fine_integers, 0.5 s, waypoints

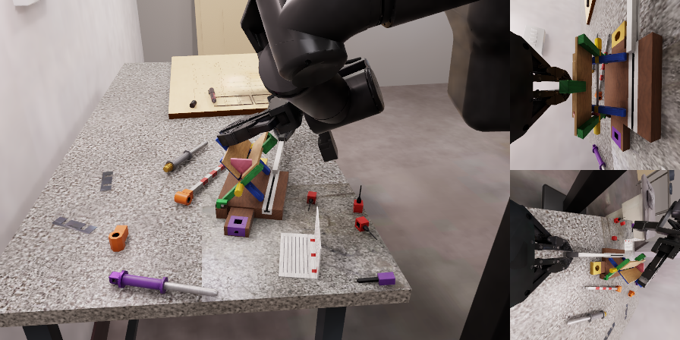R 354 -264 41, -2 72 -70, 100 3 0, 14. L 444 -10 142, 89 3 -45, -4 100 0, 16. Camera 242 755 499, 16 -86 -48, -98 -18 0
35427,-26377,4140,-17239,-17710,-7228,1407,44421,-984,14239,-375,20368,219,1598

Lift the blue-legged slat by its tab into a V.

35198,-17806,4233,-17198,-17759,-7245,0,44420,-981,14223,-382,20363,203,0
